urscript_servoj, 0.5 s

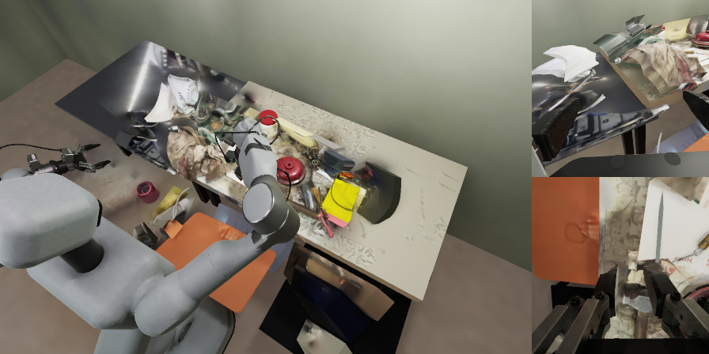R joints 60 65 -100 83 56 -33 -62, 517 -84 139, 0 11 -99, 100 6 1, 30. L joints 136 -54 -96 -115 -61 -1 47, 308 463 190, 90 -35 -27, -37 -93 -4, 100. Camera 75 -449 1099, 44 25 -86, 49 -87 0
servoj([1.0441, 1.1271, -1.7506, 1.4479, 0.9803, -0.5813, -1.0757]) # right
rq_move(179) # right
servoj([2.3741, -0.9510, -1.6715, -2.0035, -1.0664, -0.0128, 0.8289]) # left
rq_move(0) # left

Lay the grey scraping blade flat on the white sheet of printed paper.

halt
